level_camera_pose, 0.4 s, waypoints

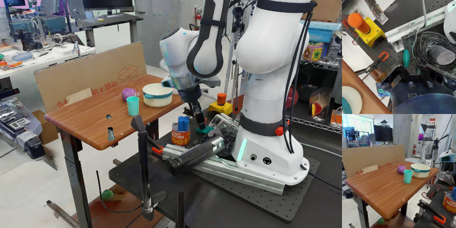R 110 501 863, 33 94 6, 15 2 -99, 35. Camera 509, 0 47 88, 100 0 0
R528625466533594506515502401035

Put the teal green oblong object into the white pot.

R529632467534594504513500401036
